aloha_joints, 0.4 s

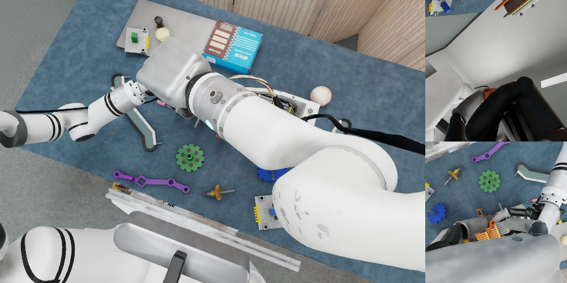R joints 125 -41 3 -121 -10 20 -40, 279 114 350, -5 3 -100, 36 93 1, 22, tips 3 99 120, -8 121 145, -14 81 85, -30 80 74, -46 82 66. L joints -27 -96 -20 -60 125 82 -62, 333 92 268, -36 -93 3, 77 -29 57, 36, tips 9 93 126, 27 125 146, 22 86 74, 40 82 70, 57 84 62. Camera 138 -5 751, 24 8 -97, 33 -94 1
[-0.468, -1.675, -0.343, -1.049, 2.183, 1.431, -1.087, 0.38, 0.009, 0.093, 0.126, 0.027, 0.125, 0.146, 0.022, 0.086, 0.074, 0.040, 0.082, 0.070, 0.057, 0.084, 0.062, 2.186, -0.718, 0.049, -2.117, -0.167, 0.347, -0.697, 0.23, 0.003, 0.099, 0.120, -0.008, 0.121, 0.145, -0.014, 0.081, 0.085, -0.030, 0.080, 0.074, -0.046, 0.082, 0.066]

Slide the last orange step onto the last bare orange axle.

[-0.480, -1.653, -0.363, -1.110, 2.178, 1.394, -1.020, 0.00, 0.009, 0.093, 0.126, 0.027, 0.125, 0.146, 0.022, 0.086, 0.074, 0.040, 0.082, 0.070, 0.057, 0.084, 0.062, 2.186, -0.718, 0.049, -2.117, -0.167, 0.347, -0.697, 0.20, 0.003, 0.099, 0.120, -0.008, 0.121, 0.145, -0.014, 0.081, 0.085, -0.030, 0.080, 0.074, -0.046, 0.082, 0.067]
